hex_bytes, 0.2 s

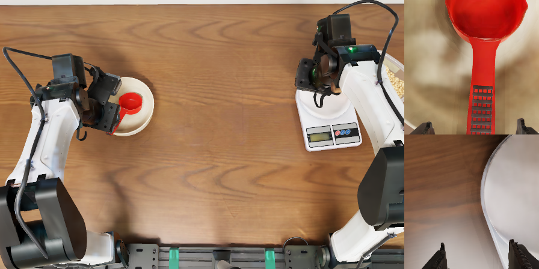R 256 758 393, -1 95 32, 98 8 -20, 31. L -245 781 311, 11 96 26, 95 -2 -32, 43. Camera 894, -1 95 32, 100 1 0

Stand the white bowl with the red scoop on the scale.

7085718018738177AE9846C86BE71890687665A839
